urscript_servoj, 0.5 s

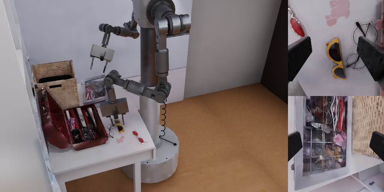R joints 101 -73 -107 -110 31 84 -66, 352 -201 207, 40 35 -85, 91 -5 41, 94. L joints -88 -86 124 -106 -6 108 -117, 312 334 98, -13 1 -99, 98 -14 -13, 62. Torso joints 428. Base. Camera 556 1777 1303, -23 -79 -56, -96 28 0
servoj([1.7612, -1.2722, -1.8729, -1.9233, 0.5378, 1.4598, -1.1555]) # right
rq_move(0) # right
servoj([-1.5278, -1.5034, 2.1668, -1.8522, -0.0987, 1.8909, -2.0485]) # left
rq_move(86) # left
set_torso([0.428])
set_base([0.000, 0.000, 0.0000])

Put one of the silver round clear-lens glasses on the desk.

servoj([-1.8319, -1.6131, 2.1969, -1.4054, -0.1297, 1.6613, -1.6344]) # left
rq_move(88) # left
set_base([0.000, 0.000, -0.0015])
